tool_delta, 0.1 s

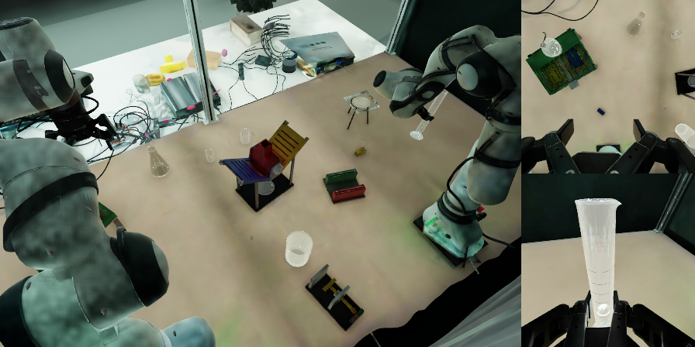R 735 995 1062, 82 58 5, 14 -12 -98, 31. L -444 656 557, 3 100 -5, 89 0 46, 88. Camera 1154, 0 80 60, 100 0 0

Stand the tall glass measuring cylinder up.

R501485504494519518469
